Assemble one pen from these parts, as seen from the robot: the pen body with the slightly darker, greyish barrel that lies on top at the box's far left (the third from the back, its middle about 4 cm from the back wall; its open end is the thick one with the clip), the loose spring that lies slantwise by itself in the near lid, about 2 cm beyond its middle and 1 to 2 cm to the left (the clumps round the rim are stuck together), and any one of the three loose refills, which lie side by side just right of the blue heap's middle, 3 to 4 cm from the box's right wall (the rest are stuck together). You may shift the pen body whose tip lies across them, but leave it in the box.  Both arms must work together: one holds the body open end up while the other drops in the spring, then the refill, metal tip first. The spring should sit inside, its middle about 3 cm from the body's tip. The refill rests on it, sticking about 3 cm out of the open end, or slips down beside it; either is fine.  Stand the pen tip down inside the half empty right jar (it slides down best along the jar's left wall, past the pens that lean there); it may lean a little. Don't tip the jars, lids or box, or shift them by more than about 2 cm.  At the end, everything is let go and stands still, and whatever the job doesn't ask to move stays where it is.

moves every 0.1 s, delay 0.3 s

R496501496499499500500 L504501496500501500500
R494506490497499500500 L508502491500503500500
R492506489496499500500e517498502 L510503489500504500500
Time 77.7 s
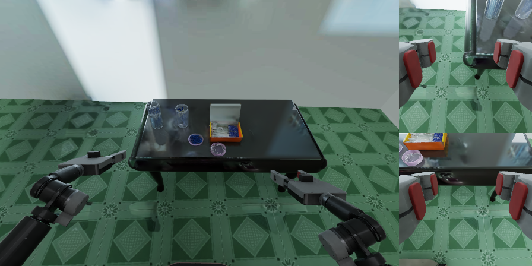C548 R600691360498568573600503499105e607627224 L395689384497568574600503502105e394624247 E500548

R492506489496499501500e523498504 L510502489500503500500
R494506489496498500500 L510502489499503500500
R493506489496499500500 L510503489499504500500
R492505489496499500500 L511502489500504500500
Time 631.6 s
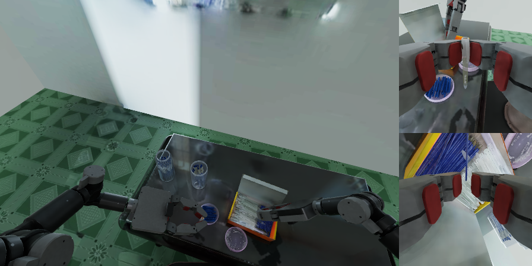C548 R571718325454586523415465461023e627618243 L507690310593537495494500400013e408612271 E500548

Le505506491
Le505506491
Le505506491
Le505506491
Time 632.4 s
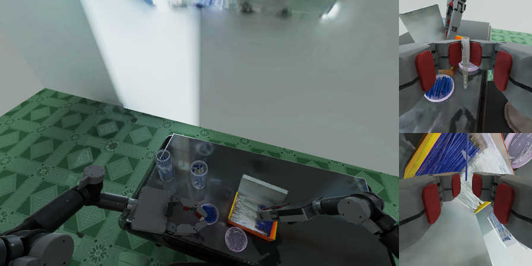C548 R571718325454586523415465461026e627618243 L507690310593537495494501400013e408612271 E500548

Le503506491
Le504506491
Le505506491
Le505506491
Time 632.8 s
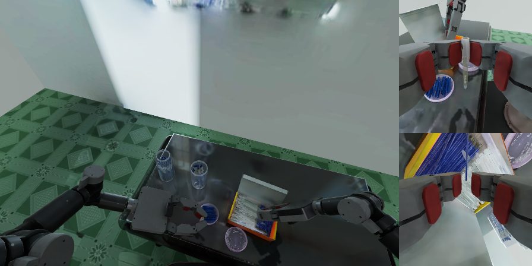C548 R571718325454586523415465461025e627618243 L508690309593537495494501400013e408612271 E500548

Le505506491
Le505506491
Le505506491
Le505506491
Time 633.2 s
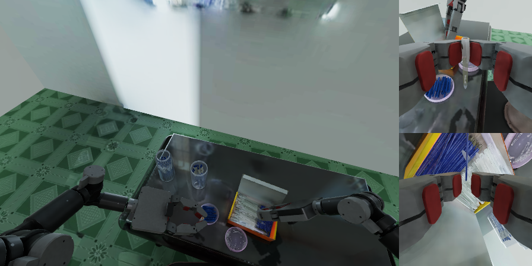C548 R571718325454586523415465461023e627618243 L508690310593537495494501400013e408612271 E500548

Le504506491
Le504506491
Le503506491
Le503506491
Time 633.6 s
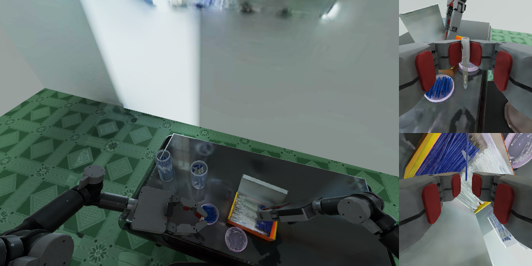C548 R571718325454586523415465461024e627618243 L507690310593537495494500400013e408612271 E500548

Le503506491
Le504506491
Le504506491
Le505506491
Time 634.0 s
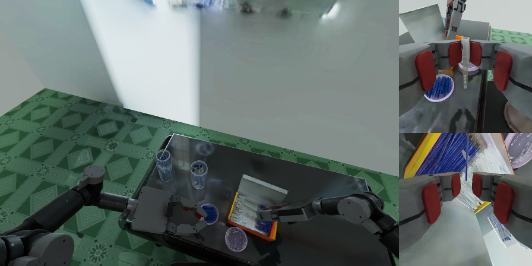C548 R571718325454586523415465461026e627618243 L508690309593537495494501400013e408612270 E500548

Le503506491
Le504506491
Le503506491
Le504506491
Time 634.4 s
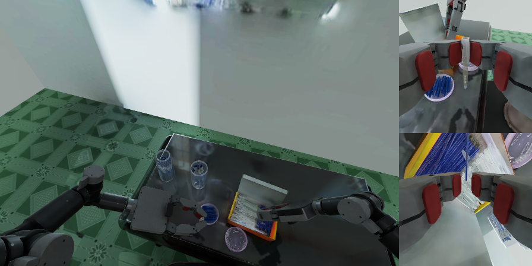C548 R571718325454586523415465461026e627618243 L507690310593537495494500400013e408612271 E500548

Le505506491
Le505506491
Le505506491
Le505506491
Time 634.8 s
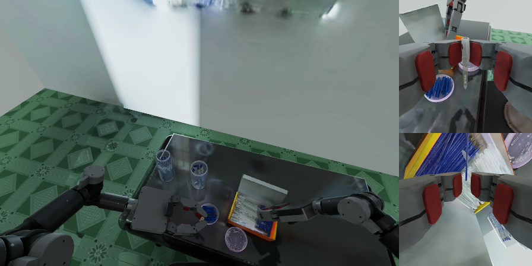C548 R571718325454586523415465461024e627618243 L507690309593537495494501400013e408612271 E500548

Le504506491
Le504506491
Le503506491
Le503506491
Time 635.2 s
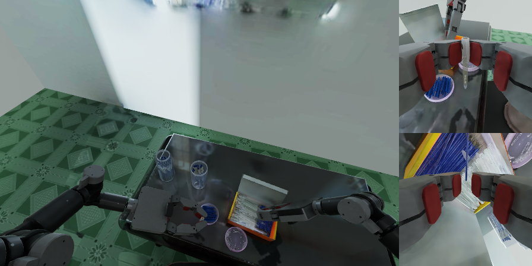C548 R571718325454586523415465461023e627618243 L507690310593537495494500400013e408612271 E500548

Le504506491
Le505506491
Le503506491
Le504506491
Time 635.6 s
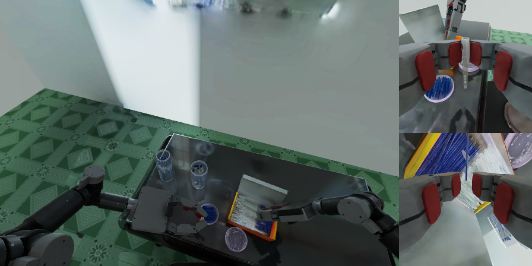C548 R571718325454586523415465461026e627618243 L507690310593537495494500400013e408612271 E500548

Le505506491
Le505506491
Le505506491
Le504506491
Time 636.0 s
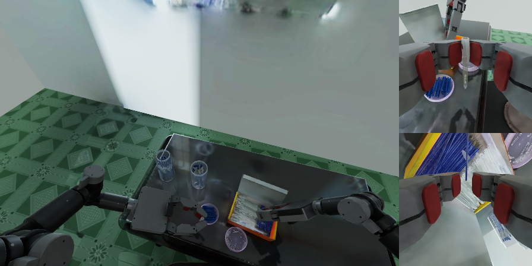C548 R571718325454586523415465461026e627618243 L507690309593537495494501400013e408612271 E500548

Le504506491
Le503506491
Le503506491
Le504506491
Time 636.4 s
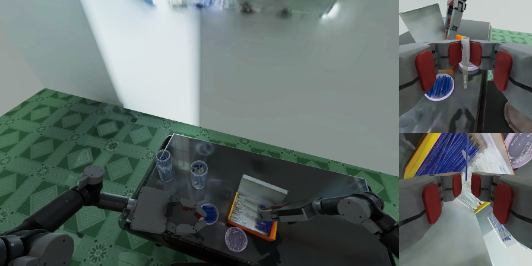C548 R571718325454586523415465461026e627618243 L507690310593537495494500400013e408612270 E500548

Le505506491
Le505506491
Le505506491
Le505506491
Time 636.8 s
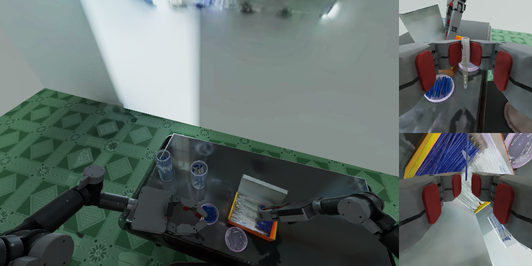C548 R571718325454586523415465461023e627618243 L507690309593537495494501400013e408612271 E500548

Le504506491
Le504506491
Le503506491
Le503506491
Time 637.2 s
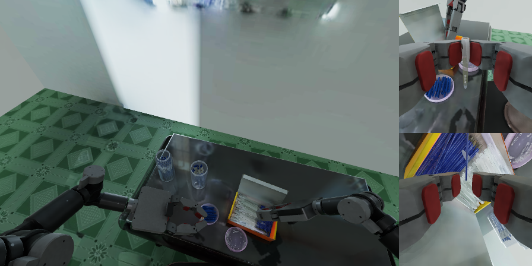C548 R571718325454586523415465461026e627618243 L507690310593537495494500400013e408612271 E500548

Le505506491
Le505506491
Le505506491
Le505506491
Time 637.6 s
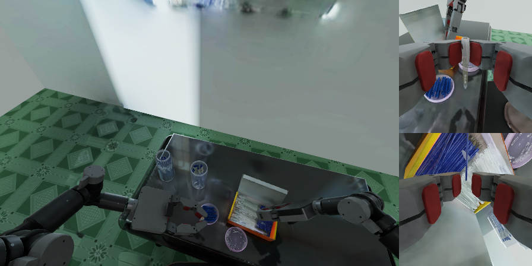C548 R571718325454586523415465461026e627618243 L508690310593537495494501400013e408612271 E500548

R500501500500500500496 Le503506490
R500502500 Le503506490
R499502500500500500505 Le502506491
R499502500 Le502506491
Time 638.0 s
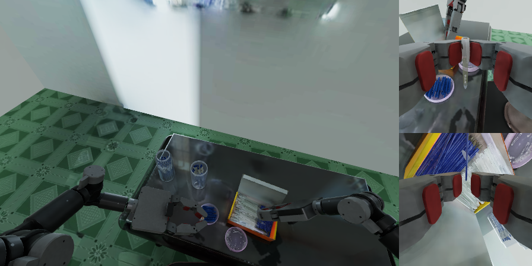C548 R572718325454586523415465461019e627618243 L507690310593537495494501400013e408612271 E500548

R499502500 Le502506491
R499502500 Le502506491
R499502500 Le502506491
R499502500 Le502506491
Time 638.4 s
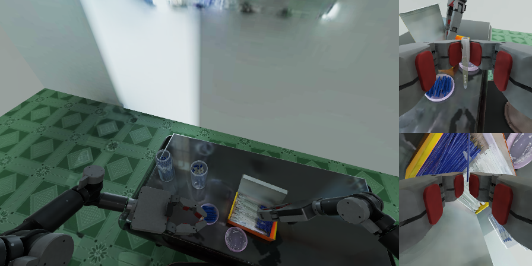C548 R572719325454586523415465462019e627618243 L507690310593537495494501400013e408612271 E500548

R499502500 Le502506491
R498502500 Le502506491
R498503500 Le502506491
R499502500 Le502506491
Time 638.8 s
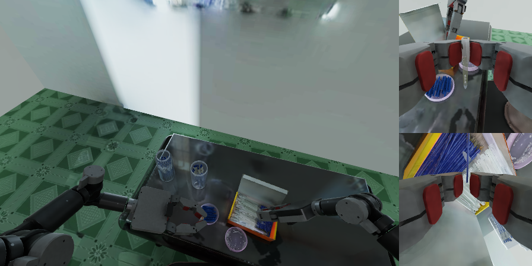C548 R571719325454586523415464462019e627619243 L507690310593537495494501400013e408612271 E500548

R499502500 Le502506491
R499502500 Le503506491
R499502500 Le502506491
R499503500 Le502506491
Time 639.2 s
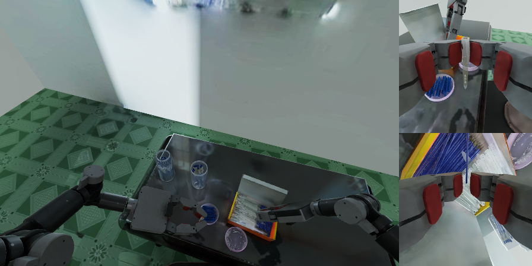C548 R571720325454586523415464462021e626619243 L507690310593537495494501400013e408612271 E500548

R499502501 Le502506491
R499501500 Le502506491
R499502500 Le502506491
R499502500 Le502506491
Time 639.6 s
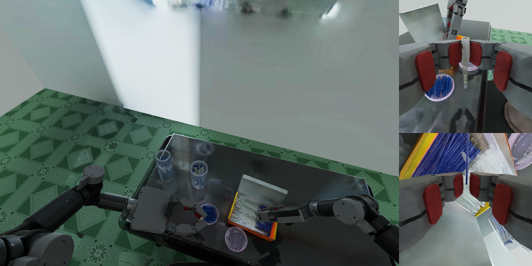C548 R570721325454586523415464462021e626619244 L507690310593537495494501400013e408612271 E500548

R499501501 Le502506491
R499502501 Le502506491
Le502506491
Le502506491
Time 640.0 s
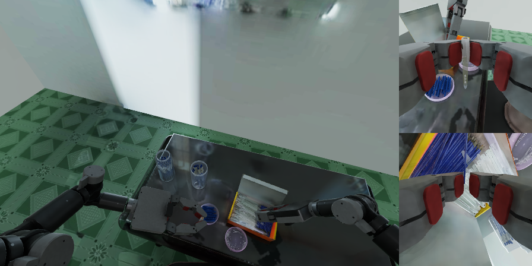C548 R570722326454586523415464462020e625619244 L507690310593537495494501400013e408612271 E500548

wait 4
Le503506491
R500500500 Le503506491
R500500500500500500494 Le502506491
R500500500500500500494 Le502506491
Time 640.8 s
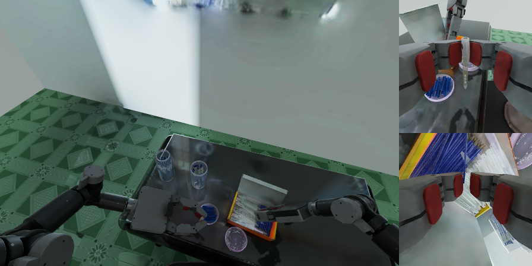C548 R570722326454586523415464462020e625619244 L507690310593537495494501400013e408612271 E500548

Le502506491
Le502506491
Le502506491
Le502506491
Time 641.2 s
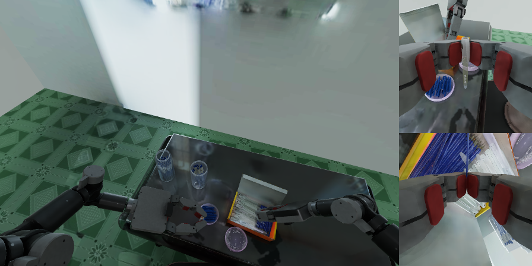C548 R570722326454586523415464462013e625619244 L507690310593537495494501400013e408612270 E500548

Le502506491
Le502506491
Le502506491
Le502506491
Le503506491
Le503506491
Le502506491
Le502506491
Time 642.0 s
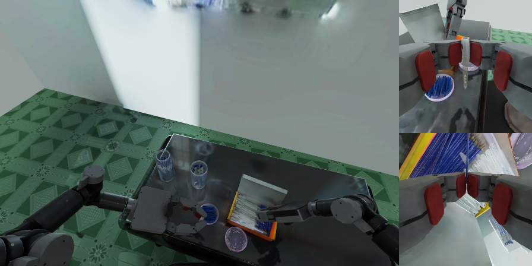C548 R570722326454586523415464462013e625619244 L507690310593537495494501400013e408612270 E500548

Le502506491
Le502506491
Le502506491
Le502506491
Le502506491
Le502506491
Le502506491
Le503506491
Le503506491
Le502506491
Le502506491
Le502506491
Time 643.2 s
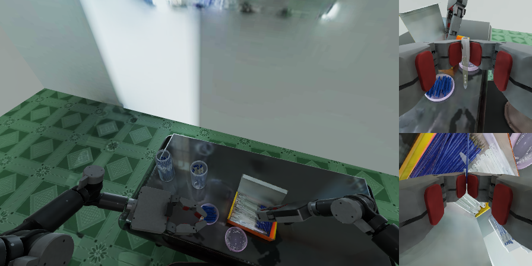C548 R570722326454586523415464462013e625619244 L507690310593537495494501400013e408612270 E500548

R500499500 Le503506491
R500498501 Le503506491
R500498501 Le503506491
R499498501 Le502506491
R499497501 Le502506491
R500497502 Le502506491
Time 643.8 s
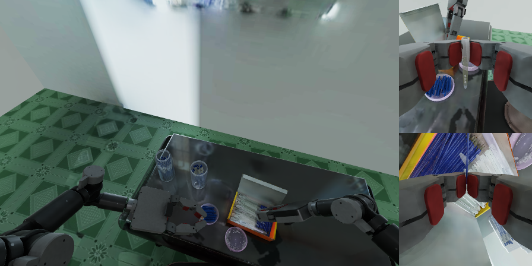C548 R569722326454586523415464462013e625619244 L507690310593537495494500400013e408612270 E500548

R500496502 Le502506491
R500496501 Le503506491
R500498501 Le503506491
Le502506491
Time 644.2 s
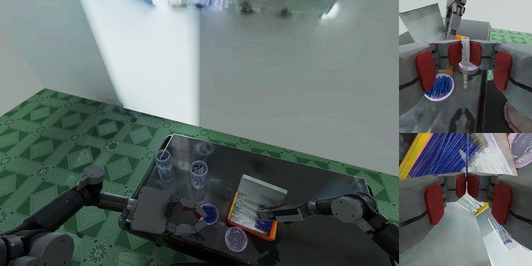C548 R569720326454586523415464462013e625619244 L507690309593537495494500400013e408612270 E500548

Le502506491
Le502506491
Le502506491
Le503506491
Le503506491
Le502506491
Le502506491
Le502506491
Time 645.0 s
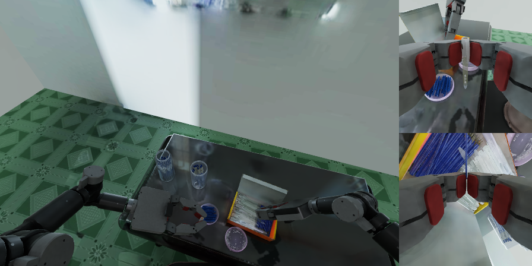C548 R569719327454586523415464461013e625619245 L507690310593537495494500400013e408612270 E500548

R500500499 Le503506491
R500501498 Le503506491
R500501497 Le503506491
R501501498 Le502506491
R501501498 Le504506491
R501501498 Le503506491
R500501498 Le504506491
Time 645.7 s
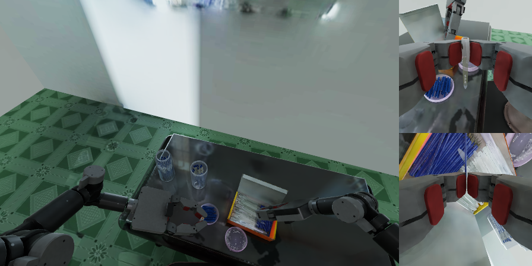C548 R569719326454586523415464461013e625619244 L507690310593537495494500400013e408612270 E500548

R500501498 Le503506491
R501501498 Le503506491
R501501498 Le503506491
R501501498 Le504506491
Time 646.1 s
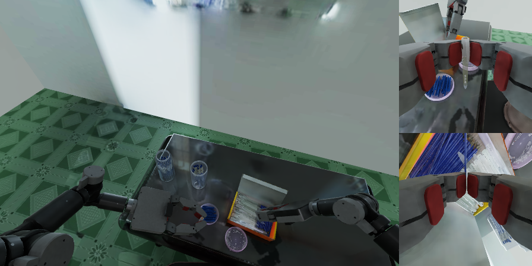C548 R569720325454586523415464461013e626619243 L507690310593537495494500400013e408612270 E500548

R500501498 Le504506491
Le504506491
Le503506491
Le503506491
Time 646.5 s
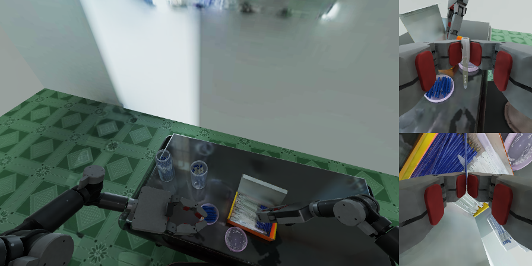C548 R570720324454586523415464462013e626619243 L507690310593537495494501400013e408612271 E500548

Le503506491
Le504506491
Le504506491
Le504506491
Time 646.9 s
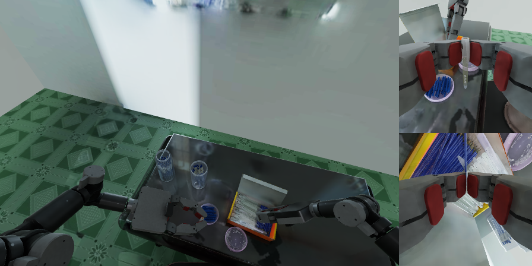C548 R570720324454586523415464462013e626619242 L508690310593537495494501400013e408612270 E500548

Le503506491
Le503506491
Le503506491
Le503506491
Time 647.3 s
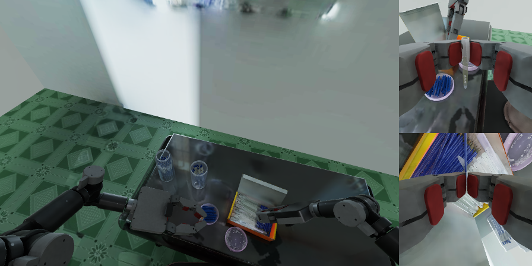C548 R570720324454586523415464462013e626619242 L507690310593537495494500400013e408612270 E500548

Le504506491
Le504506491
Le503506491
Le503506491
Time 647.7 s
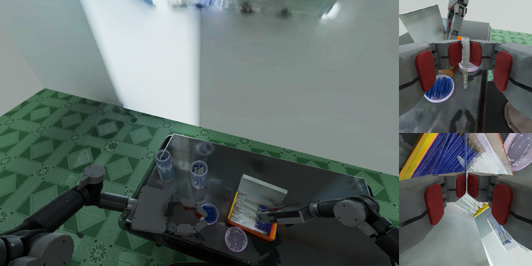C548 R570720324454586523415464462013e626619242 L507690310593537495494500400013e408612271 E500548

Le503506491
Le504506491
Le504506491
Le504506491
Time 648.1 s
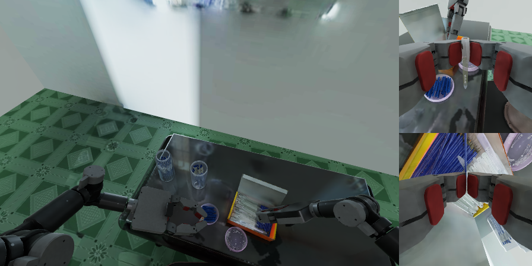C548 R570720324454586523415464462013e626619242 L508690310593537495494501400013e408612270 E500548

Le503506491
Le503506491
Le503506491
Le504506491
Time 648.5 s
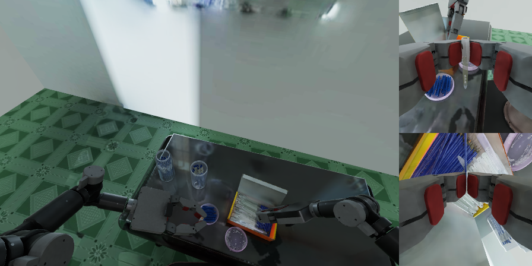C548 R570720324454586523415464462013e626619242 L507691310593537495494500400013e408612270 E500548

Le504506491
Le504506491
Le503506491
Le503506491
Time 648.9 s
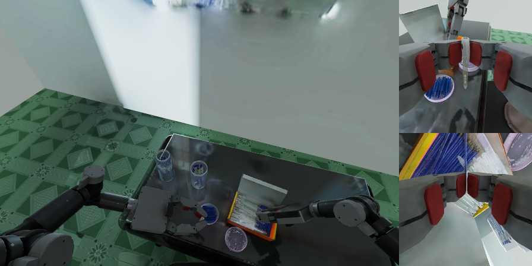C548 R570720324454586523415464462013e626619242 L507690310593537495494501400013e408612271 E500548

Le503506491
Le503506491
Le504506491
Le504506491
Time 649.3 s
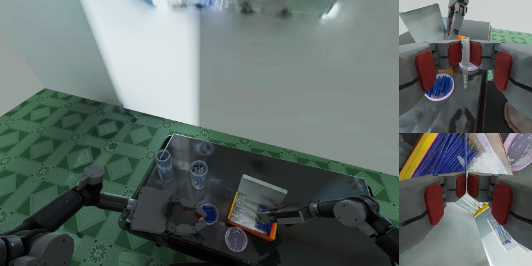C548 R570720324454586523415464462013e626619242 L507690309593537495494501400013e408612270 E500548

Le504506491
Le503506491
Le503506491
Le503506491
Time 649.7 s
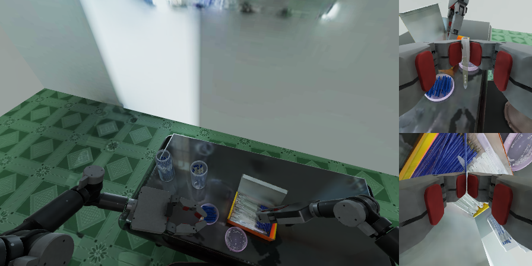C548 R570720324454586523415464462013e626619242 L507690310593537495494500400013e408612270 E500548

Le504506491
Le504506491
Le504506491
Le503506491
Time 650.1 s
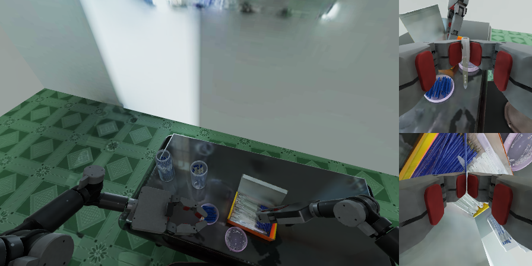C548 R570720324454586523415464462013e626619242 L508690310593537495494501400013e408612271 E500548

Le503506491
Le503506491
Le502506491
Le504506491
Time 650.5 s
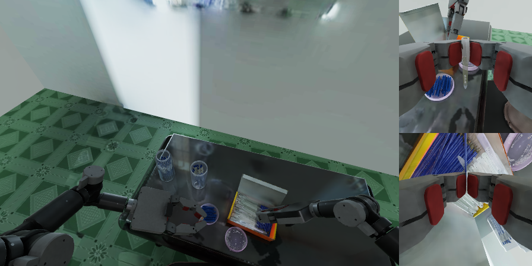C548 R570720324454586523415464462013e626619242 L507690310593537495494500400013e408612270 E500548

Le503506491
Le504506491
Le503506491
Le502506491
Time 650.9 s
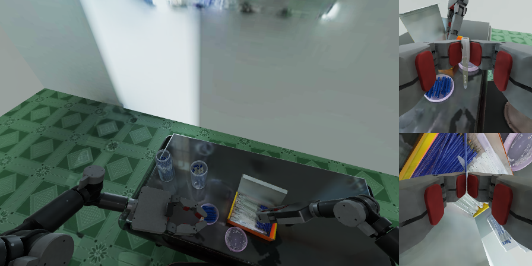C548 R570720324454586523415464462013e626619242 L507690310593537495494501400013e408612270 E500548

Le503506491
R500501500500500500488 Le503506491
R500501500500500500488 Le504506491
Le505506491
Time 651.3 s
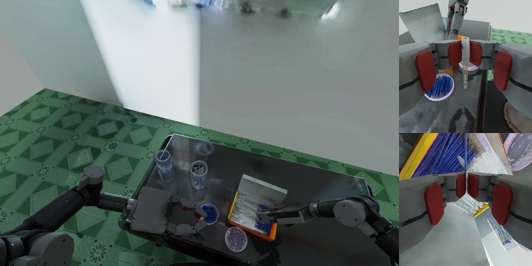C548 R570720324454586523415464462013e626619242 L507690310593537495494500400013e408612270 E500548

Le503506491
Le504506491
Le503506491
Le504506491
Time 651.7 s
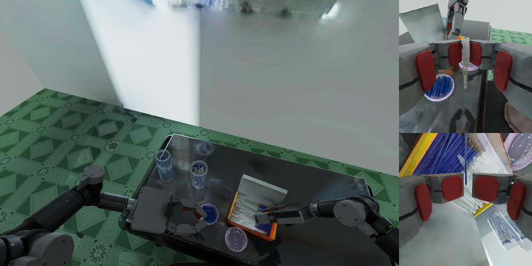C548 R570720324454586523415464461000e626619242 L507690310593537495494500400013e408612270 E500548

Le503506491
Le504506491
Le503506491
Le504506491
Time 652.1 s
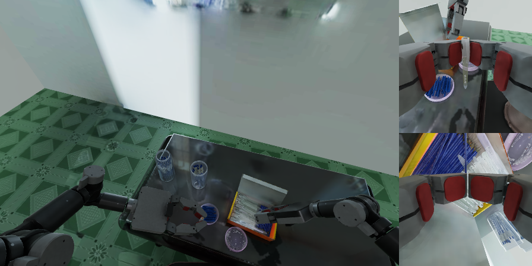C548 R570720324454586523415464461000e626619242 L507690310593537495494501400013e408612271 E500548

Le503506491
Le504506491
Le503506491
Le504506491
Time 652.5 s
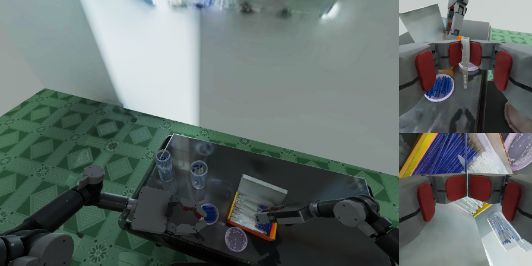C548 R570720324454586523415464461000e626619242 L507690310593537495494501400013e408612271 E500548

Le503506491
Le504506491
Le503506491
Le504506491
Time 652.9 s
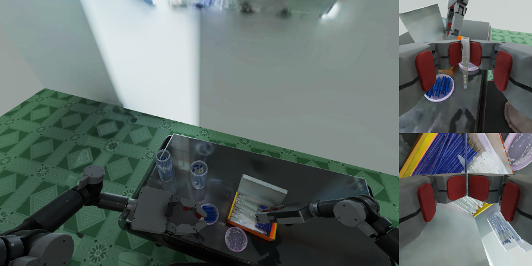C548 R570720324454586523415464461000e626619242 L507690310593537495494501400013e408612270 E500548

Le503506491
Le503506491
Le503506491
Le504506491
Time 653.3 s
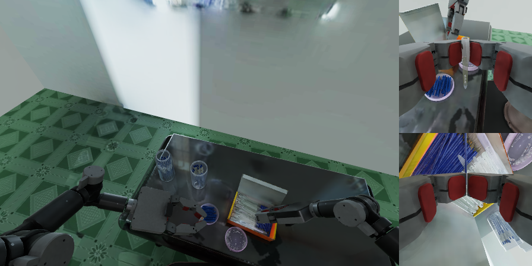C548 R570720324454586523415464461000e626619242 L507690310593537495494500400013e408612270 E500548

Le504506491
Le503506491
Le503506491
Le503506491
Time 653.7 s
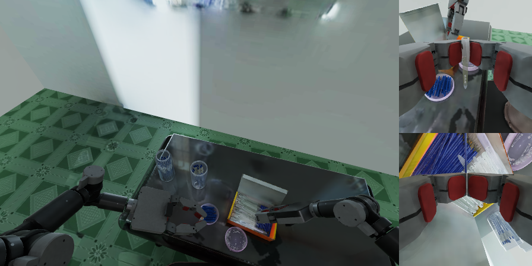C548 R570720324454586523415464461000e626619242 L507690310593537495494500400013e408612270 E500548

Le504506491
Le504506491
Le505506491
Le503506491
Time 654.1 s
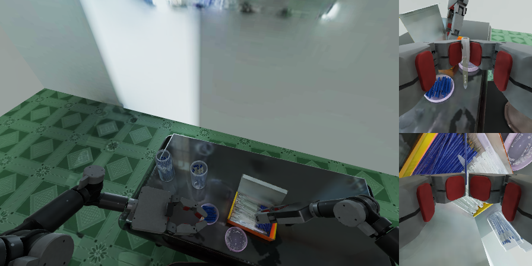C548 R570720324454586523415464461000e626619242 L507690310593537495494501400013e408612271 E500548

Le504506491
Le503506491
Le504506491
Le505506491
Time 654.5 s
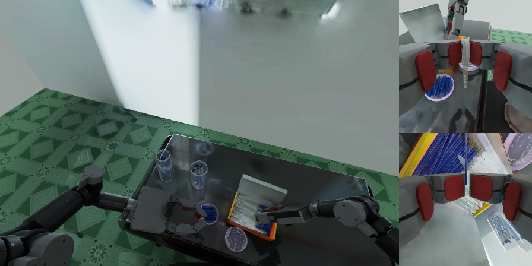C548 R570720324454586523415464461000e626619242 L507690310593537495494501400013e408612270 E500548

Le505506491
Le504506491
Le505506491
Le503506491
Le504506491
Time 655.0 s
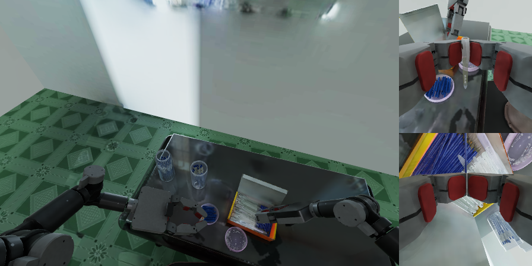C548 R570720324454586523415464461000e626619242 L507690310593537495494501400013e408612271 E500548

Le505506491
Le505506491
Le504506491
Le504506491
